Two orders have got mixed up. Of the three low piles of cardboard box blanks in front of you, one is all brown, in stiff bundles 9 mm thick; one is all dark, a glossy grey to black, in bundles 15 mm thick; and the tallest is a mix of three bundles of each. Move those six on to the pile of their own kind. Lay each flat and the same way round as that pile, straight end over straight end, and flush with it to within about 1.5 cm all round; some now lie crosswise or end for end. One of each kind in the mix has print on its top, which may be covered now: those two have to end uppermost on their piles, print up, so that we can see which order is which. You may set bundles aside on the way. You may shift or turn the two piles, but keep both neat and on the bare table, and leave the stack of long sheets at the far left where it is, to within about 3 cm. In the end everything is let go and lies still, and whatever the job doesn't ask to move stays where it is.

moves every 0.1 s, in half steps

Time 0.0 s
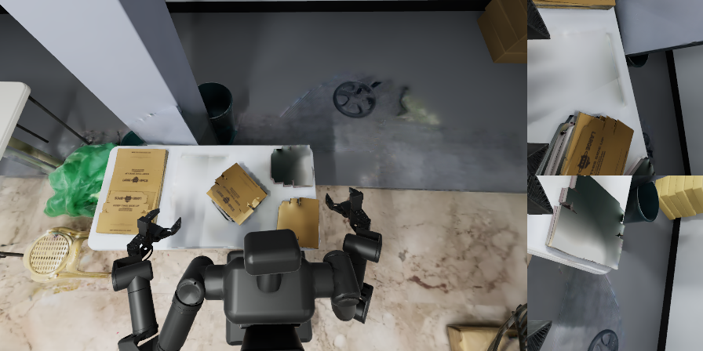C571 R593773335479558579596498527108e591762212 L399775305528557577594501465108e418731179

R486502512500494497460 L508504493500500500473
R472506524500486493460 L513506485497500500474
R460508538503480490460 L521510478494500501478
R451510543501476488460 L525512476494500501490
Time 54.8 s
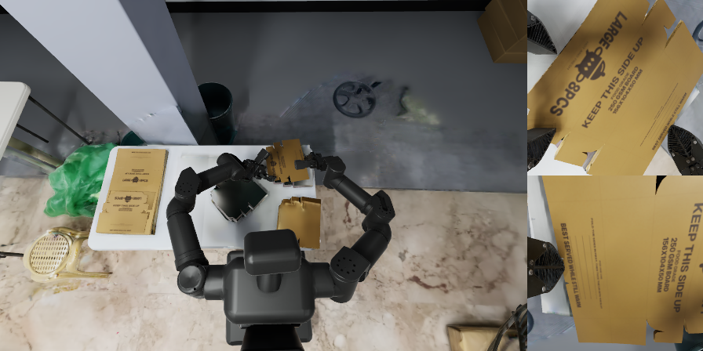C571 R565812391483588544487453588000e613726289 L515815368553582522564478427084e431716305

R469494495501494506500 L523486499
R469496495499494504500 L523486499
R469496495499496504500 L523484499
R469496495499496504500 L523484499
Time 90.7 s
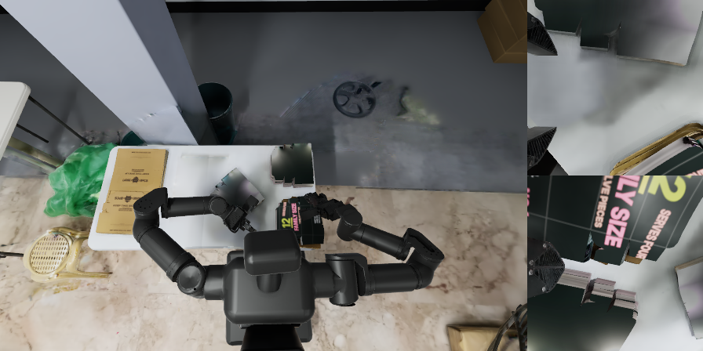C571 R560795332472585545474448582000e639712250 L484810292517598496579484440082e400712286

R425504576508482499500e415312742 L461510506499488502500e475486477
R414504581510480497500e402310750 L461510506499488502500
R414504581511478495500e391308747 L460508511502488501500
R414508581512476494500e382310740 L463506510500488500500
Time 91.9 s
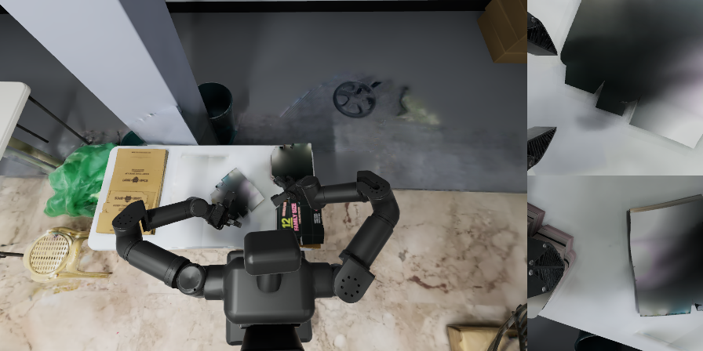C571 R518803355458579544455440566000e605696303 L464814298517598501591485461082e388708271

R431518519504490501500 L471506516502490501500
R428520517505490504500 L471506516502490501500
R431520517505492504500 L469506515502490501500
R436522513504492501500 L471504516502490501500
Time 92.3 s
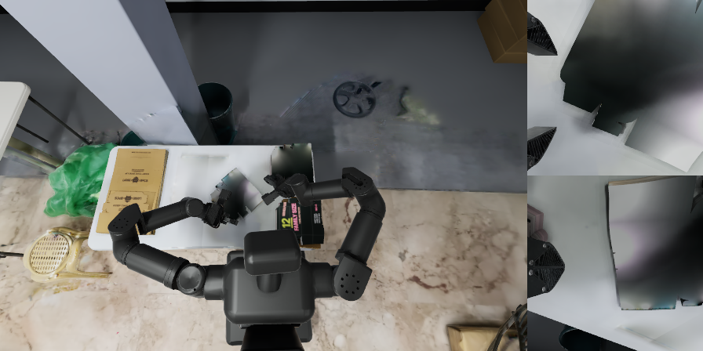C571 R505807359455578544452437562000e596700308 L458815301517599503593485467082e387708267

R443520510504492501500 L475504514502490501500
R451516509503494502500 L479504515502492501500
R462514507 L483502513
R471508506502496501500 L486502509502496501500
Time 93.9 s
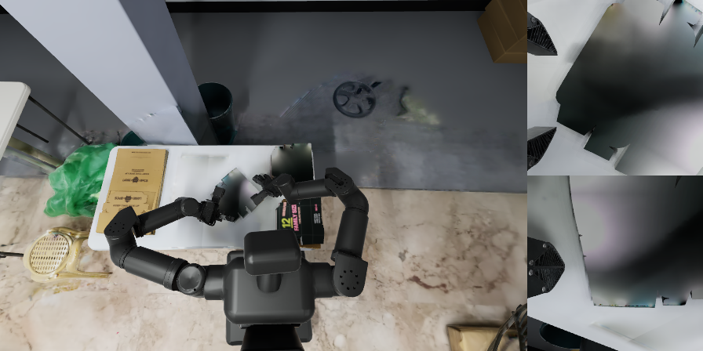C571 R490813361451576543449435556000e584709311 L452816304516599506596486474082e385707265

hold
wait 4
R501522498499500502500 L498522503501500498500
R501544498499502502500 L498544506
R502548494 L497548498
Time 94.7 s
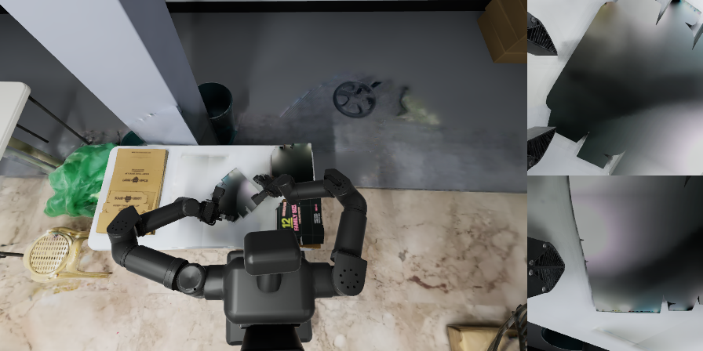C571 R491818362451575544450435557000e583712310 L452821306516598507595486473082e386708266

R497538490 L499538494
R496526495 L501526496
R495520496e500526493 L502520497
R493514492498500503500e506522492 L506514502502500497500
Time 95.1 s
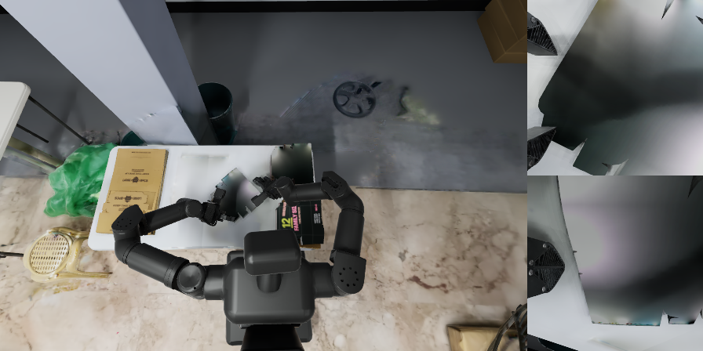C571 R490823361451575544450435557000e582717309 L452826306517598507595486473082e387710268

R491510489496502505500 L509510504
R488504489496500505500 L509506504502500497500
R485502489496500505500 L510504507
R485502487496498505500 L510502510502500497500
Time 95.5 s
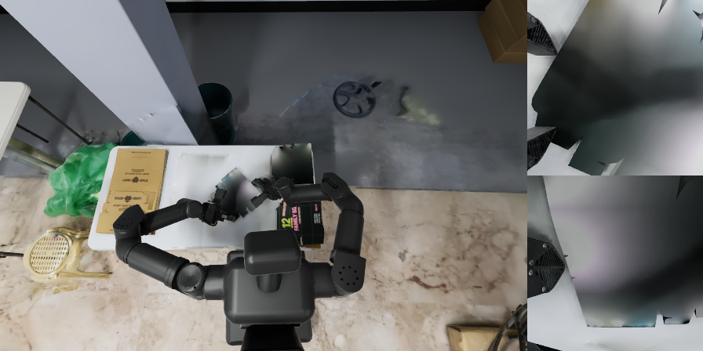C571 R489824359449575542452435559000e582719308 L454827307518598508595485473082e388711268

R483500483 L512498511
R480500480498496503500 L514494515504500495500
R473498473495494504500 L516490519505500496500
R468498466494492505500 L518488523506498495500
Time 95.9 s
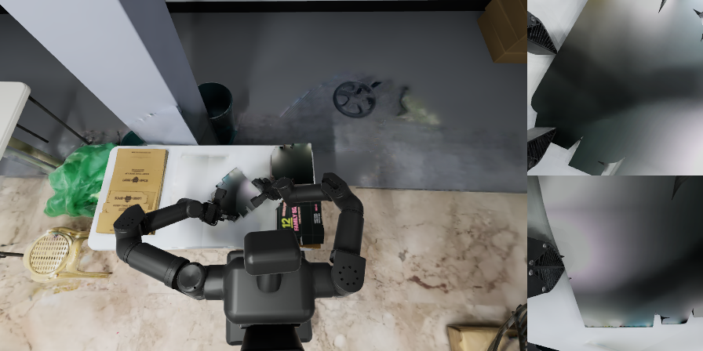C571 R489824359449575542452435559000e582719308 L454827307519598509595484473083e388711268

R461498462494492505500e499516494 L521486525506498495500
R459490461495492506500e504512495 L521480525506500495500
R458482459494492508500 L520472527506500495500
R464478464495492506500 L518470523506500495500
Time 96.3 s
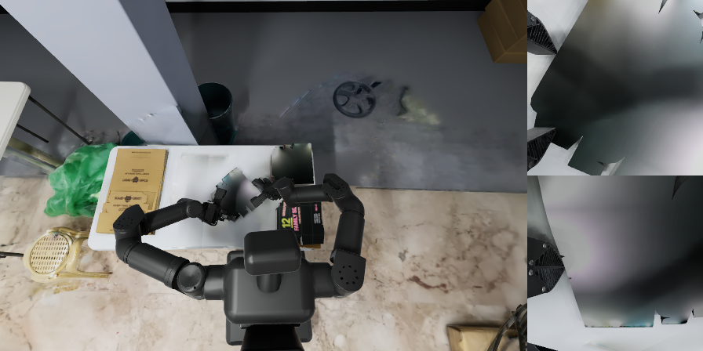C571 R489823359449575542452435559000e583720308 L454826307519598509595484473084e388711268

R467476471498492506500 L515470523505500496500
R468478472498494506500 L515474521505500496500
R470482476496494505500 L515478521507500498500
R470478476496494505500 L511474518505500496500
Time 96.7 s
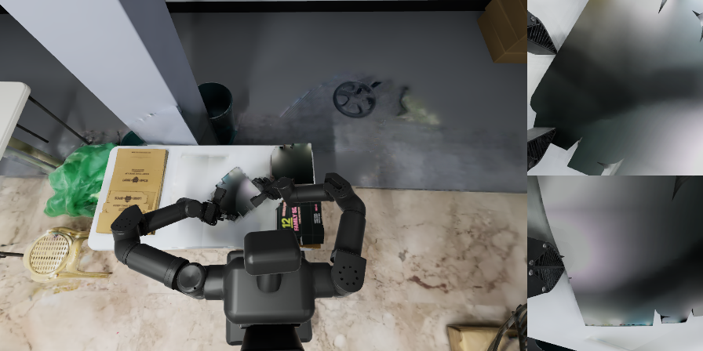C571 R489821359449575542452435559000e584718308 L454824307519598509595484473084e387710267

R474472478498494506500 L513468517
R474478478498494506500 L511474518
R474486478498494503500 L513482519
R474490478498494503500 L513488517
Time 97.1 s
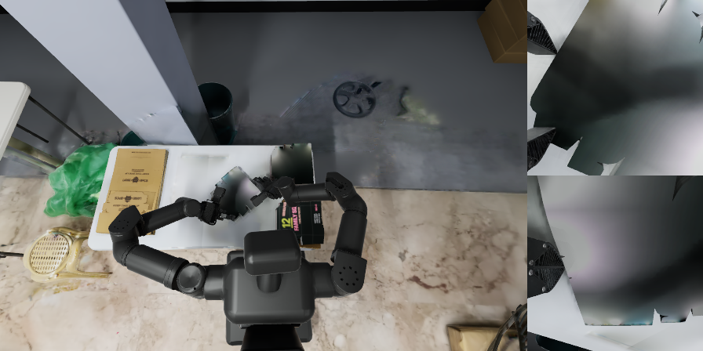C571 R489819359449575542452435559000e585717308 L454822308520598509595483473083e386709266

R472492477496494505500e500506497 L513488517
R472492477496494505500 L513488517
R472494477498494506500 L511488515
R472494477498494506500 L511488515
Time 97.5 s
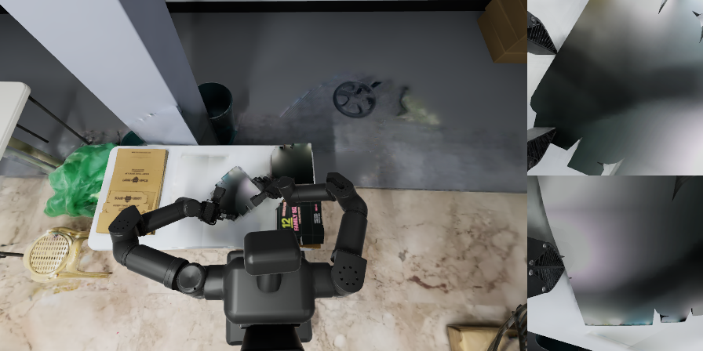C571 R489819359449575542452435559000e586718308 L454822308520598509595483473083e386709266

R472494477498494506500 L513488517
R472492477496494505500 L513488517
R472492477498494503500 L513488517
R474492478498494503500 L513488517
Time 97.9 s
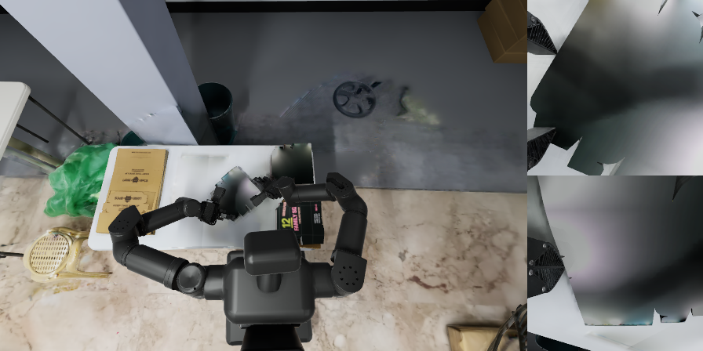C571 R489819359449575542452435559000e586718308 L454822308520598509595483473083e386709266

R472492477498494506500 L513488517
R472492477498494506500 L513490517
R473492476496494505500 L513490517
R473494476496494505500 L513488517
R472492477496494505500 L513488517
R477488473498496506500 L523482527507502498500
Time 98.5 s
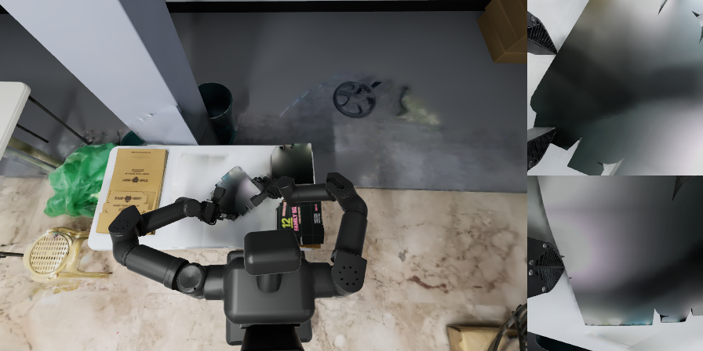C571 R489819359449575542452435559000e586718308 L454822308520598509595483473083e386709266

R483482473495496506500 L531474535508504496500
R505470479495500506500 L549460551511510491500
R519460484497504508500 L561452562514512491500
R505466479497502508500 L553458556513510492500
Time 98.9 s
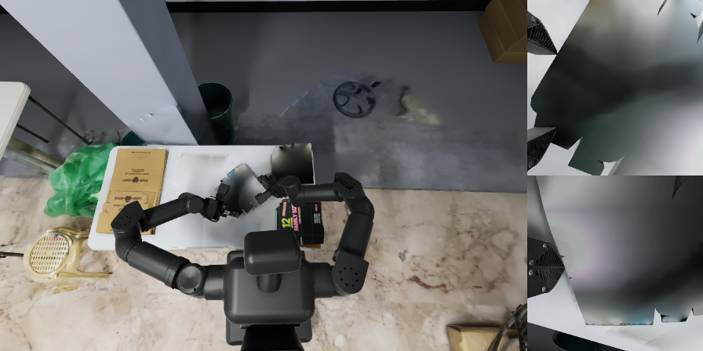C571 R498815362452575546457435562000e593715306 L460817313522597511593483467083e388709271

R503466480495500506500 L550458554511510491500
R509462481497502508500 L558454557511510491500
R517458487497504508500e542490483 L564448564514512491500
R518466486497504508500 L564456564514514488500
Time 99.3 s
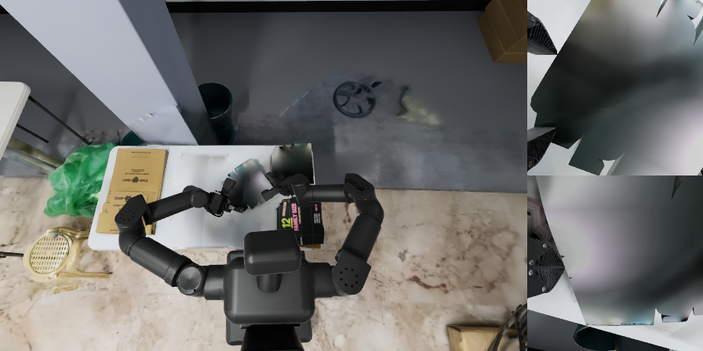C571 R509809365457575550462435566000e601712304 L468812319526596513589481459083e392708276

R521472488497506508500 L568462567514514488500
R517480487497504508500 L567466564513512489500
R516482492497504508500 L570470563514514488500
R519486491497506508500 L574474564512514487500
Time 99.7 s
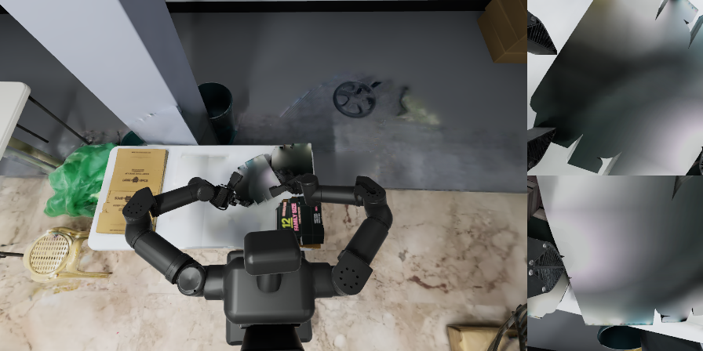C571 R523808369462575554469435570000e608710299 L477811328531594515584480450084e397708283

R516488492499506509500e529508477 L577474561512514487500
R516488495499506509500e529510477 L578474562512514487500
R518492493497506508500 L581474562511516485500
R516490495497504508500 L581474562511516485500
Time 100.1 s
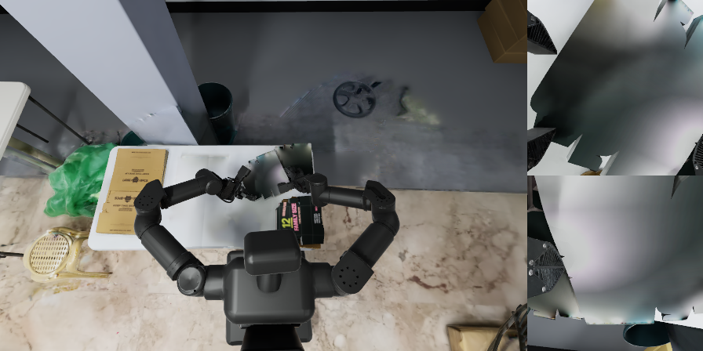C571 R537807373469575558477435572000e614711295 L487810338537591516577479440084e404709291

R514490498499504509500 L582474560511514485500
R514490501499506509500 L586472562509514484500
R513490502499506509500 L586472558509516484500
R512488504499506509500 L589472558509516484500
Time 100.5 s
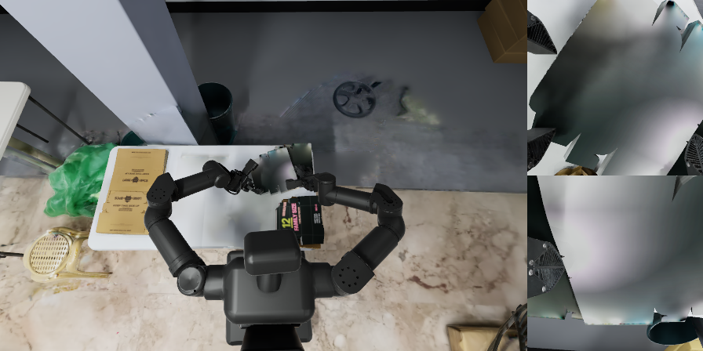C571 R551807377475575561486435575000e619710291 L497811348543589515570477432084e413709298

R512488507499506509500e516510482 L593470556509516481500
R510488510501506508500e513512482 L592470554509516481500
R509490509501506508500 L593472553507516483500
R510492510501508508500 L595474550506516482500
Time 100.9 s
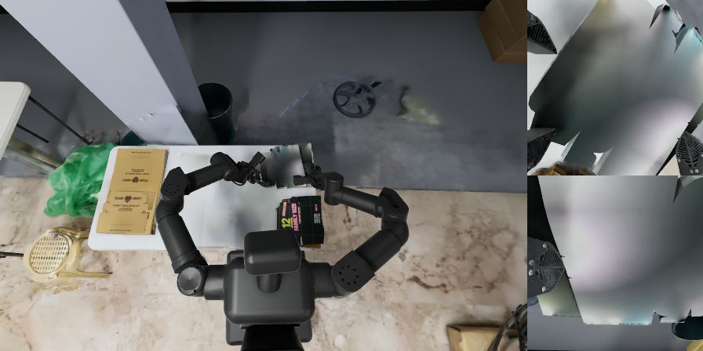C571 R564807380482575564494435576000e622711287 L507810359550585514562476425085e424710303

R506488512501506508500 L594476544506516482500
R504492515501504508500 L595484540506516482500
R505494516501506508500 L598488539505516484500
R483492510501500508500 L576486521502512487500
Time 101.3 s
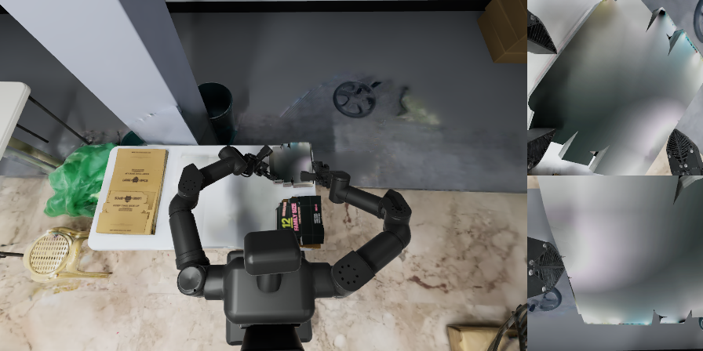C571 R576809384489575565502435576000e624711285 L518810368556582512554475419085e436713307

R466488505501496508500 L559484508501508488500
R462488504501496508500 L551484505501508488507
R462500504501494508500 L547496500500506490500
R459510502502494507500e492520501 L539506494500504493500
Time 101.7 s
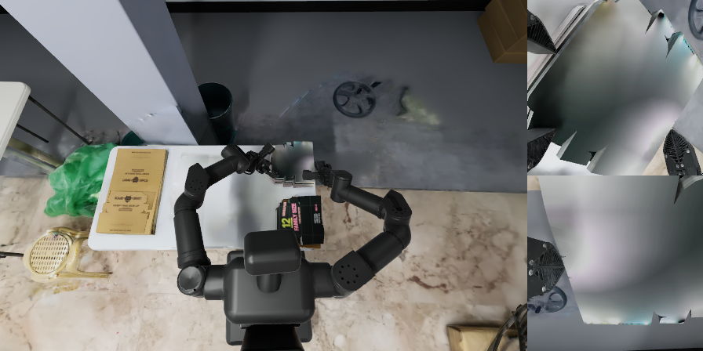C571 R579810384491575565504435576000e624712284 L520811371557581511552474418085e440714308

R460512501501494506500e490522503 L527512490499504494500
R466512500501494506500 L521510491499504494500
R474506501502496504500 L515506493501502496500
R484502501502498501500 L509504494500500497500
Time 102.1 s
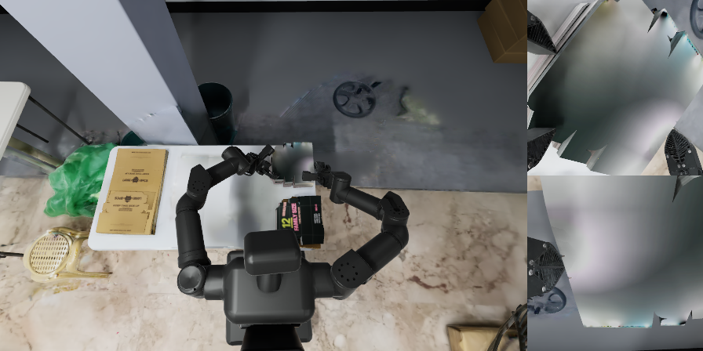C571 R579813384490575565505435576000e624714284 L520815371558581511552475418084e441716308

R493498500 L502502494500500500500
R500498500500498500500 L495500496499500502500
R507490500500498497500 L490490497498500503500
R512482501499500494500 L484484498499500504500
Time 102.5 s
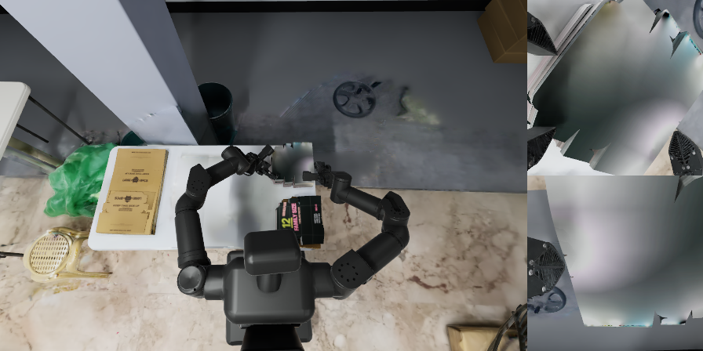C571 R580812384491575565503435576000e624714284 L519814370556582510552475418082e440715308

R513456502500500493500 L484458501501500506514e476480500
R509436501 L485440497e470470500
R505452504 L500450503500500500496
R502480504 L500480503500500500490
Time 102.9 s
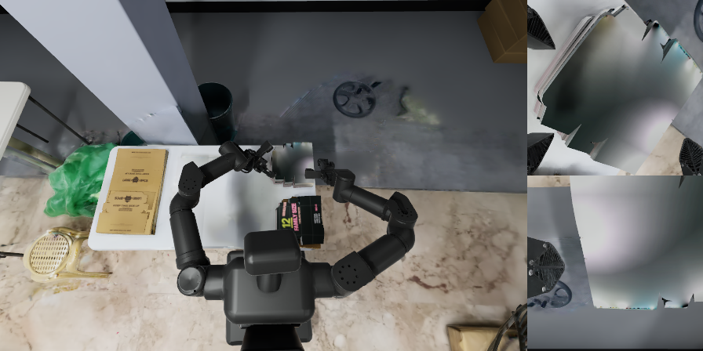C571 R583803385493575565501435576000e626710282 L516806370554584511553476418089e436710308

R496498499 L504498498500500500490
hold
hold
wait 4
R506498472497500498500 L500496470497500500500
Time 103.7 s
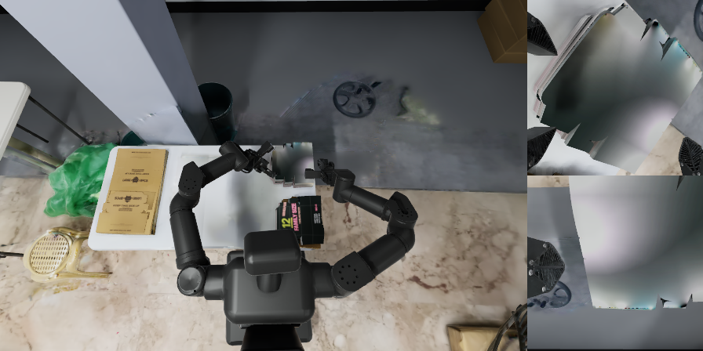C571 R582803384493576565501435576000e627709281 L516806369554584510553476419082e436710308

R513498445493498500500 L496492440494498501500
R513498445493498500500 L498490439
R516496445493498500500 L499490440497500500500
R512496437490496500500 L501490431494500501500
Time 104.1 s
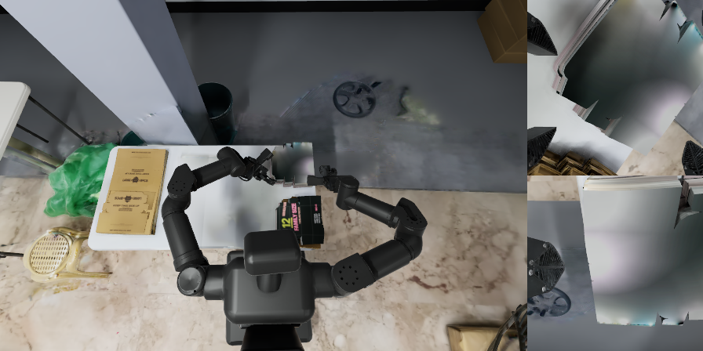C571 R585802372492579561499439579000e632707275 L516804357553585509554474420082e428709305

R518498434490498500500 L500490428494500501500
R513496435490498500500 L502492430496500502500
R512496432490498500500 L501494427
R513494435491498499500 L503496425496502499500
